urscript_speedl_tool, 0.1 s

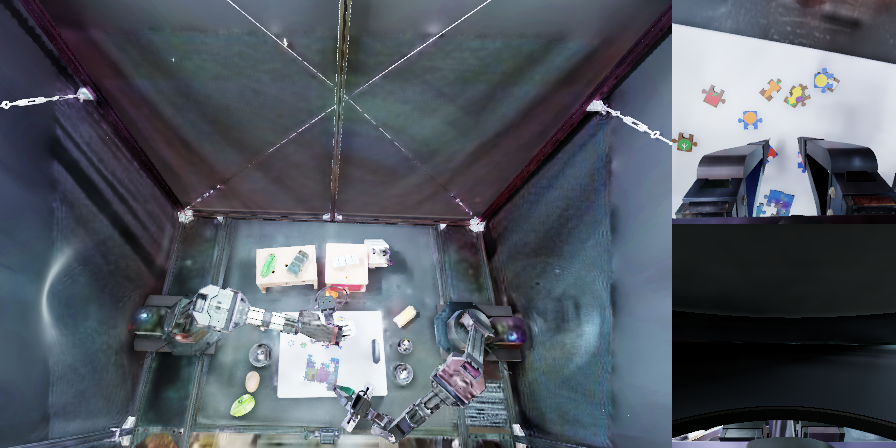R 43 1232 16, -77 34 54, -57 1 -82, 0. L 28 1201 176, 4 99 15, 98 -6 18, 22. Camera 1252, 3 90 44, 100 -4 0

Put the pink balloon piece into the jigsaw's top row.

speedl(in_tool([0.000, 0.000, 0.000, 0.00, 0.00, 0.00]), a=5) # right
rq_move(255) # right
speedl(in_tool([-0.067, 0.087, 0.002, 0.00, 0.00, 0.00]), a=5) # left
rq_move(167) # left
